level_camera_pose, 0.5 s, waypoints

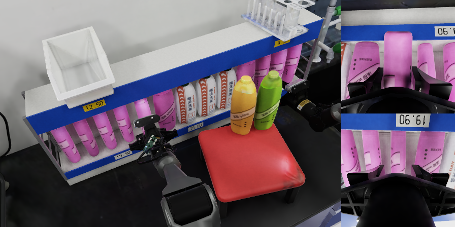R 336 742 830, -44 5 90, -90 1 -44, 55. L -146 741 634, -27 52 81, -95 1 -32, 45. Camera 905, -7 71 70, 100 10 0
R584686458456505590410501456055 L463685409473552581405501468045

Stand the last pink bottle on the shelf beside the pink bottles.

R584685458456506590410501456054 L460677418471543586405501468034
